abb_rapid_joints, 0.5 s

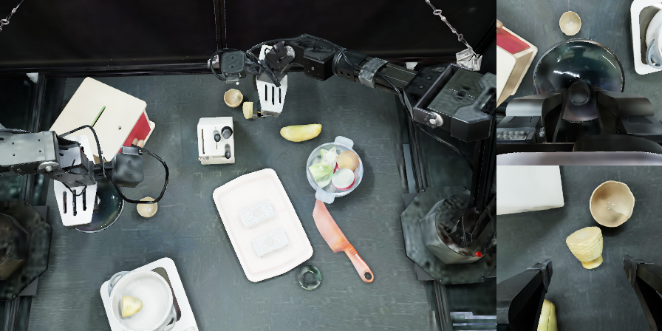R joints -43 23 2 17 49 -49, 305 -71 60, 3 34 -94, 100 -6 1, 62. L joints 12 -23 31 0 80 4, 52 244 175, 0 0 -100, -99 -12 0, 25. Camera -215 -23 1007, 36 -2 -93, -4 -100 1
T_ROB_R: MoveAbsJ [-43.5,23.2,2.4,17.1,48.7,-48.5], vmax, fine, tool0;
T_ROB_R: g_MoveTo 61.6;
T_ROB_L: MoveAbsJ [12.3,-22.5,30.8,0.3,79.7,4.3], vmax, fine, tool0;
T_ROB_L: g_MoveTo 25.4;

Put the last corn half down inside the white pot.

T_ROB_R: MoveAbsJ [-42.9,25.0,3.0,17.1,45.7,-46.9], vmax, fine, tool0;
T_ROB_L: g_MoveTo 0.0;
